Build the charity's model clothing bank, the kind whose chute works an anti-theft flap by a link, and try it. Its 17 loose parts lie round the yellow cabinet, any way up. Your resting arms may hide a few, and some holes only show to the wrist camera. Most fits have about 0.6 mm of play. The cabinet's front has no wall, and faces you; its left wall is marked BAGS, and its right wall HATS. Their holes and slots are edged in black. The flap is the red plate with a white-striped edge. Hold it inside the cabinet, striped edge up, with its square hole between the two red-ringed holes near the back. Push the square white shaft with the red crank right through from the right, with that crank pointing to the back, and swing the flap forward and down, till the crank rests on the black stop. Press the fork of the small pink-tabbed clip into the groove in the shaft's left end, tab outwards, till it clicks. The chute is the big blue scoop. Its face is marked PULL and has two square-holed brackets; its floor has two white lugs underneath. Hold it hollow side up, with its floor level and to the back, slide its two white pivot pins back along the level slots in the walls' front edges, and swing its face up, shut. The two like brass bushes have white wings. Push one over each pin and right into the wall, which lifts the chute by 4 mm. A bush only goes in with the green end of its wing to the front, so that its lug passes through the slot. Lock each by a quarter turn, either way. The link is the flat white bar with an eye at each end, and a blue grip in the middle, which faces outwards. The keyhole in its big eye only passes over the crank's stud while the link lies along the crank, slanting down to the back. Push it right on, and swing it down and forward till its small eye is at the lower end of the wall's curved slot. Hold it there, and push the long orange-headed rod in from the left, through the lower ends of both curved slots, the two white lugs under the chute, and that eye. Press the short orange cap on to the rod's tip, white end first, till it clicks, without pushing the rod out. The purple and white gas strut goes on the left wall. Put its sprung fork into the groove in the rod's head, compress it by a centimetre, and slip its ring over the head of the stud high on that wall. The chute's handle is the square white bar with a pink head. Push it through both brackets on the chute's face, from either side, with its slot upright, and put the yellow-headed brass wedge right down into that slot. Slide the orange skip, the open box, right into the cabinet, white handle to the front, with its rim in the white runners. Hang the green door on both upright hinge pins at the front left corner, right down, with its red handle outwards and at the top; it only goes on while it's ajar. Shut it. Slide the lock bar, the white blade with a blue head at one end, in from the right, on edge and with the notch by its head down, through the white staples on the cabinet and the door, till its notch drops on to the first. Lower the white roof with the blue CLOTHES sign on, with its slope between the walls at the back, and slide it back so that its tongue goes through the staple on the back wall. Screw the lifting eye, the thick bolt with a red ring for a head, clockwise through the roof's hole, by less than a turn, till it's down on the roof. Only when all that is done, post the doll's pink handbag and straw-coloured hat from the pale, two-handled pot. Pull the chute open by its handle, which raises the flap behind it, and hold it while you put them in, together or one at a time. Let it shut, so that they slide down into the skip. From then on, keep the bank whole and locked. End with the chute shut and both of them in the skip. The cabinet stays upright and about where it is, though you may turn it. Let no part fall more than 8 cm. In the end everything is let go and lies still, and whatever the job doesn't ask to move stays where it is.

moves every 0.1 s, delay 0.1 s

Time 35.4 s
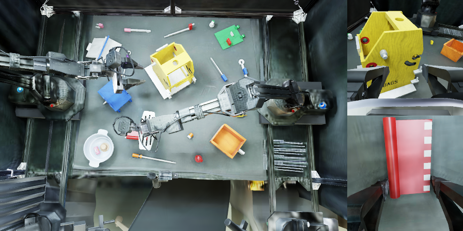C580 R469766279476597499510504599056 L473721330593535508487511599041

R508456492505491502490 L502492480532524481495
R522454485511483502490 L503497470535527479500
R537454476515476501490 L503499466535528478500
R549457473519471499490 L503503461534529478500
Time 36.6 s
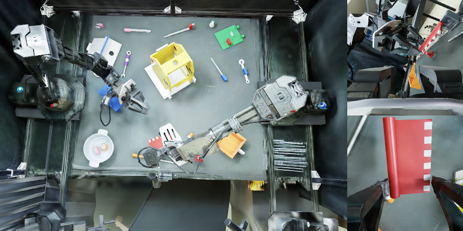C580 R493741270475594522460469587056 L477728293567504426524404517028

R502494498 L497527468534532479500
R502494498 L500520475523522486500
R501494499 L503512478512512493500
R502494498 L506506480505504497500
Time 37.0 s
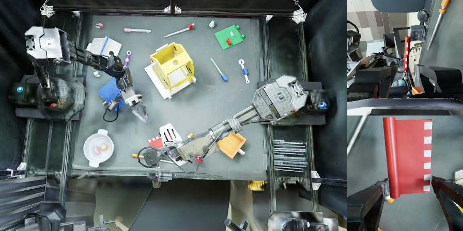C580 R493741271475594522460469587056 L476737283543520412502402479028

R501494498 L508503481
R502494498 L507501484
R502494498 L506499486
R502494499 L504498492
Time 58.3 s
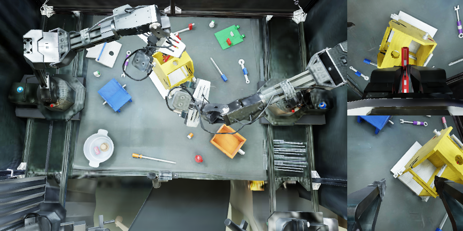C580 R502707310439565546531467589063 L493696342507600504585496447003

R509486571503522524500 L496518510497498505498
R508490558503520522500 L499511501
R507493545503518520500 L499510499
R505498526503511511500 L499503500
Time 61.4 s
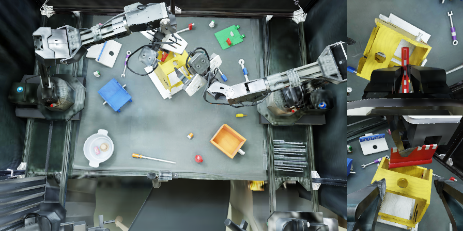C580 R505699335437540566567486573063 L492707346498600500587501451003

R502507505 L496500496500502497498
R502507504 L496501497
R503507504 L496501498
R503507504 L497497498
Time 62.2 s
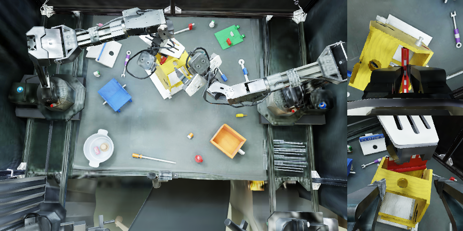C580 R505699335437540566567486573063 L491713346499600499587500450003

R503507505 L499498499
R503508505 L499495499
R503507504 L499491498
R503507504 L498492499
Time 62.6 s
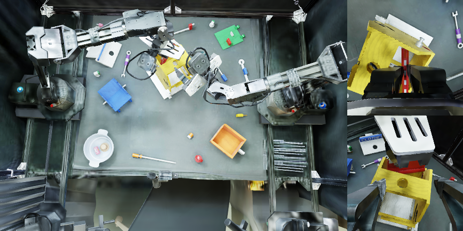C580 R505699335437540566567486573063 L491715346499600499587500450003

R503508504 L498492499
R502508504 L498492498
R502507504 L498490499
R502507504 L498491499
R503508504 L498491499
R503507504 L499490499
R502507504 L499490499
R502507504 L499490498
R502507505 L499490499
R503508504 L499490499
R503508504 L498491499
R503507504 L499490499
R503508505 L499490499
R502507505 L499491499
R503508504 L499490499
R503508504 L499490498
R503507504 L499490499
R503508504 L499490499
R503508504 L499493499
R502508505 L499493499
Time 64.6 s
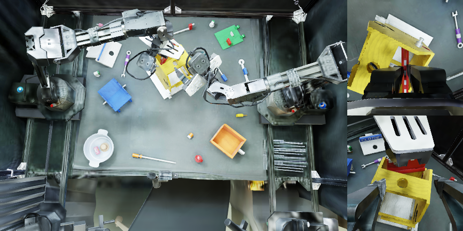C580 R505699335437540566567486573063 L490715346500600499587500450003

R503508504 L500493498
R503508504 L499493499
R502507503 L500496499
R503508505 L499499499
R503507504 L499501498
R503508504 L499502499501501498498
R503508504 L499502499501502498498
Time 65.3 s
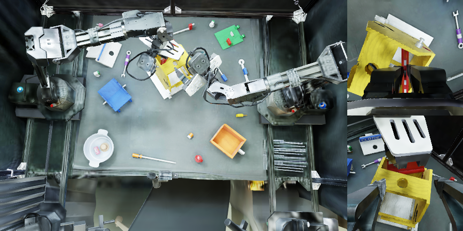C580 R505699335437540566567486573063 L490716346500600499587500450003

R502508504 L499501499501503498498
R503508504 L497501500500506498498
R503508505 L497500502499508497498
R503508504 L497498503499506498498
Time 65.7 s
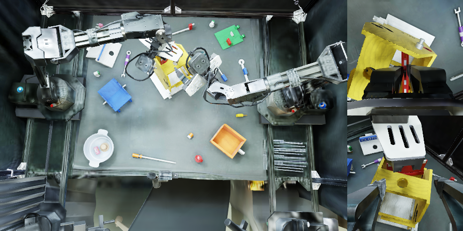C580 R505699335437540566567486573063 L490719345502600499584498445003

R503508504 L496499506499507498498
R502507504 L494499507498509497498
R502507504 L495498508499508497498
R503508505 L494498508498508497498
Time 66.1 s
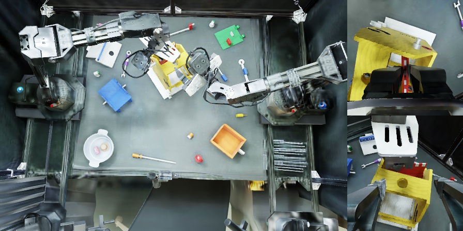C580 R505699335437540566567486573063 L490720346504600497577495436003

R503507504 L494499507498510497498
R503507504 L495499507498508498498
R503507504 L494498507498509498498
R503508504 L494500506498510497498
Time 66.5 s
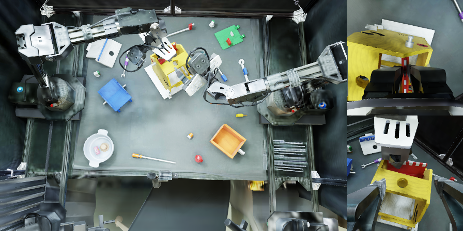C580 R505699335437540566567486573063 L489721347506600493569491428003

R503508504 L495498506499508498498
R503508505 L494500507498507498498
R502508504 L493501507498508498498
R503508505 L494500507498507498498
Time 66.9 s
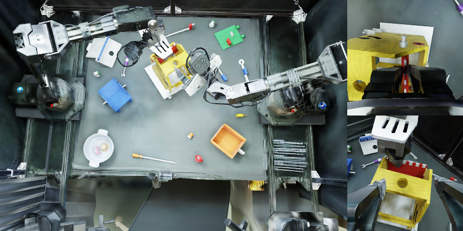C580 R505699335437540566567486573063 L488721349508599490559487420003

R503508504 L493500507499505499498
R502507504 L494500507499503499498
R503508504 L494500507
R503507504 L493501508
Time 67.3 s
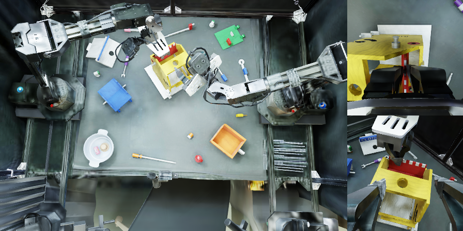C580 R505699335437540566567486573063 L487723350509599488554485417003

R503507504 L493502508
R503508505 L494500508
R503508504 L495500505
R502507504 L496498504
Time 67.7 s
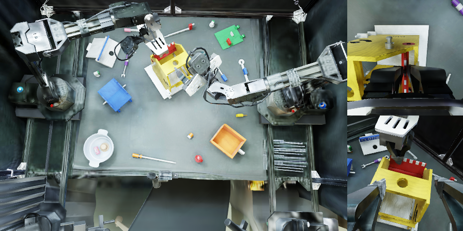C580 R505699335437540566567486573063 L485724352509599488553485417003

R503507504 L497498503
R503508504 L497497502
R503508504 L498498501
R503507505 L497499501
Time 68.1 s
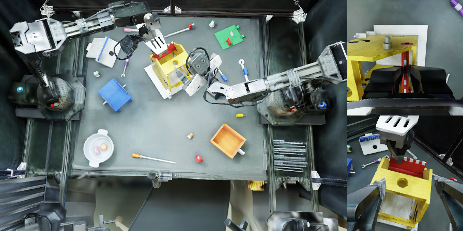C580 R505699335437540566567486573063 L485724353509599488554485417003

R503508505 L498500501
R503507504 L499500500
R503507504
R502507504
R502507505
R503507505
R503507505
R503507504
R503507504
R503507504
R502507503
R503508504
R503507505
R503507504
R502507505
R503508504
R503507505
R503507504
R502507504
R502507503 L500502500500501501498
R503507505 L501503500
R503507504 L500505500500500502498
R503507504 L501506501
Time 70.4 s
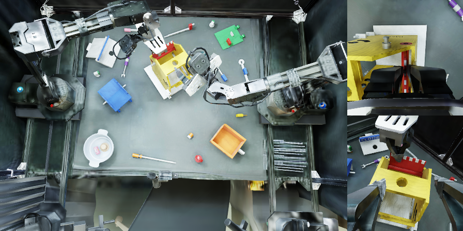C580 R505699335437540566567486573063 L484723353509599488553485417003

R502507504 L502506501
R503507505 L502506500
R502507504 L502506500
R503507504 L502506500
R502507503 L502506500
R503508504 L502505500
R503507505 L502505499
R502507505 L503503499
R503506505 L502503500
R503508504 L502504499
R503508504 L502503500
R502507504 L502503500
R502507505 L502504499
R503507505 L502503500
R502507504 L502503500
R502507503 L502503500
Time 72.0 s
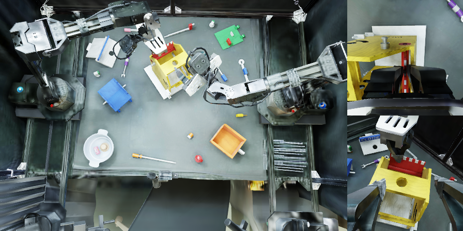C580 R505699335437540566567486573063 L484724353508599488553485417003

R502508504 L502502500
R502507504 L502501499
R503507504 L502501499
R503507504 L502502500
R503508504 L502502499
R502507504 L502502499
R503507504 L501502500
R503507504 L502501500
R503507504 L502501499
R502507504 L502501499499499500498
R502507505 L502502497500498501498
R502507504 L502502498
R503508504 L502501499
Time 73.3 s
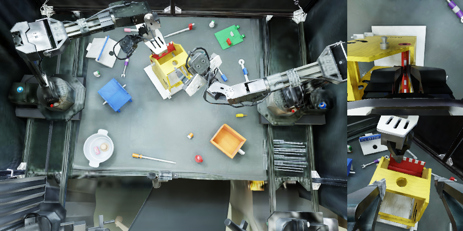C580 R505699335437540566567486573063 L484725353507599488555486417003

R503507504 L502501498
R502507504 L502501498
R502507504 L502500497
R502508504 L502500497
R502507503 L502500498
R503507504 L502501497
R503507504 L503500497
R502507505 L502501497
R503507505 L502500498
R502507503 L502500497
R502507503 L502501497
R502506503 L502501497
R502507503 L503499497
R502506503 L502499498
R502507503 L502500497
R502506503 L502501497
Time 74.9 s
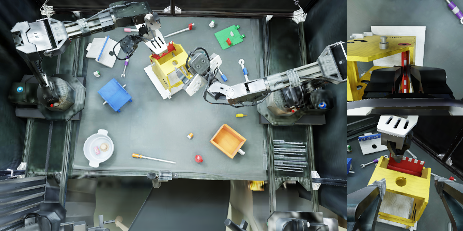C580 R505699335437540567567485572063 L484725353507599488555486418003

R501506503 L502501497
R501506503 L502501497
R502507503 L502500497
R501506502 L502500498
R501507502 L502500498
R502506503 L502500498
R501506503 L502500498
R501506502 L502499498
R502506503 L502499499
R502488503500501503500 L502499499
R503472505498501507500 L501500499
R507449509497502512500 L501499499
R510435513496504515500 L501499499
R514430516496505516500 L502498498
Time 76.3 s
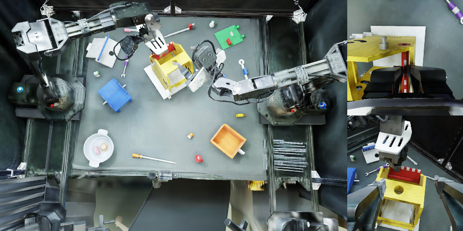C580 R507688337434536567569494572063 L484725353506599488555487418003

R517430518496505515500 L501499499
R522432519497505514500 L502499498
R525433520497504514500 L502499498
R529435520497504514500 L501499499
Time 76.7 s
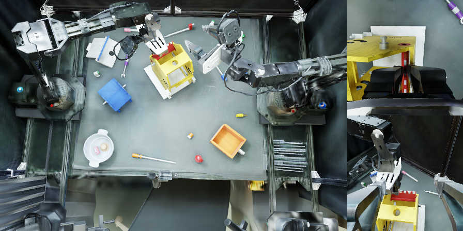C580 R514664343432526569573510568063 L484725353506599488555487418003

R531438520497505513500 L501499499
R534441520497505511500 L501498498
R536443520497505510500 L501500499
R540444519498504509500 L501499499
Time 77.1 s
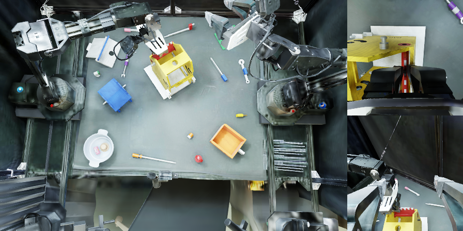C580 R526641349432518571573525563063 L484725353506599488555487418003

R542446519498505508500
R541449519498504505500 L501499499
R540452519499504502500 L501499499
R529459522500503493500 L502498499
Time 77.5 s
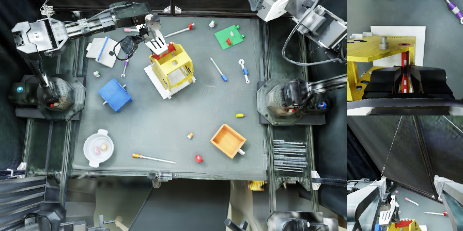C580 R543621356434513574573533559063 L484725353506599488555487418003

R517466523501501486500 L501499499
R487493528499499478500
R462516531498497473500
R446537532495495472500
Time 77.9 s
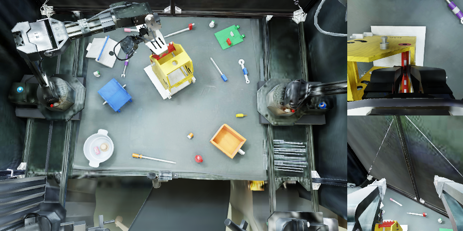C580 R549611364439523576579518559063 L484725353506599488555487418003

R443546532494494474500
R449550532493494478500
R453555532493495479500
R458557531493496481500
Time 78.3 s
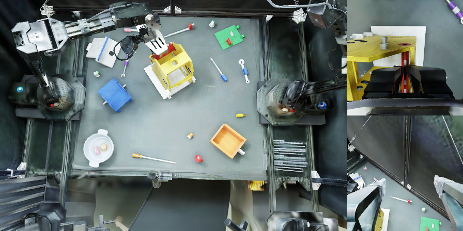C580 R531626375445546570577497564063 L484725353506599488555487418003

R461558531493496482500
R465561530492496482500
R469563530491496483500
R473565528490496484500
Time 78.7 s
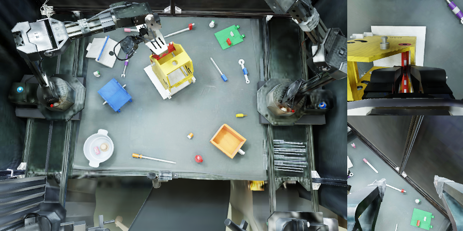C580 R518647385454563562572485568063 L484725353506599488555486418003

R475565527491496485500
R479565524491497486500
R481567522490497486500
R486568520489497487500
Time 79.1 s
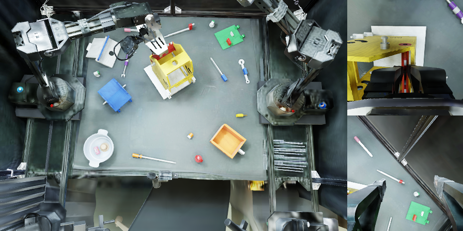C580 R510670394465578552565480574063 L484725353506599488555486418003

R490568519489497487500
R494568517489497488500
R495569515489498488500
R498571512489498488500
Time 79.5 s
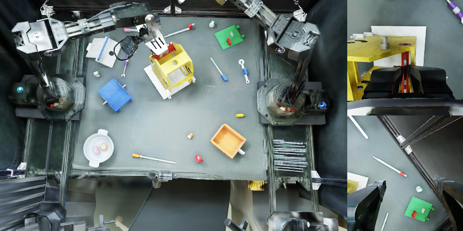C580 R506695399477589540558480579063 L484725353506599488555486418003

R500571511489498488500
R503571507488498488500
R506573505488498488500
R507558504490499491500
